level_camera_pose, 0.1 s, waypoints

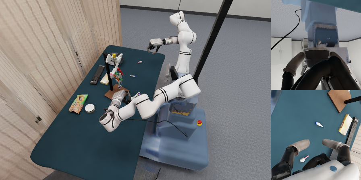R 134 805 1113, -45 84 -31, -85 -51 -14, 27, tips 14 94 120, 4 121 150, -8 77 94, -25 82 78, -43 76 77. L -39 829 605, 84 52 14, -13 -6 99, 49, tips 22 90 124, 44 131 144, 34 76 79, 51 74 70, 61 81 51. Camera 1053, 0 76 64, 100 0 0
R534701528455584469415449486027t500500500i500500500m500500500r500500500l500500500 L490707401584552514487494599049t500500500i500500500m500500500r500500500l500500500

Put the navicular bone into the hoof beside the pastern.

R533702532451583472415448494035t500500499i500499500 L490707401584552514487494599000t500499501
